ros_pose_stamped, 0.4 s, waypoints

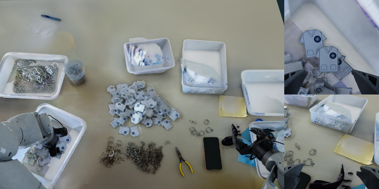R 356 -419 149, 75 29 -59, 36 -93 1, 79. L 330 381 59, -1 0 -100, -92 -39 1, 63. Camera 49 1 1190, 43 0 -91, 0 -100 0
right_pose: {position: {x: 0.3558, y: -0.4186, z: 0.1490}, orientation: {x: -0.876, y: -0.166, z: -0.445, w: 0.078}}
right_gripper: {position: 0.0788}
left_pose: {position: {x: 0.3301, y: 0.3813, z: 0.0595}, orientation: {x: 0.834, y: -0.551, z: -0.004, w: 0.001}}
left_gripper: {position: 0.0629}

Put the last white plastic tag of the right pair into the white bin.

left_pose: {position: {x: 0.3478, y: 0.3115, z: 0.1763}, orientation: {x: 0.819, y: -0.574, z: -0.002, w: 0.000}}
left_gripper: {position: 0.0640}
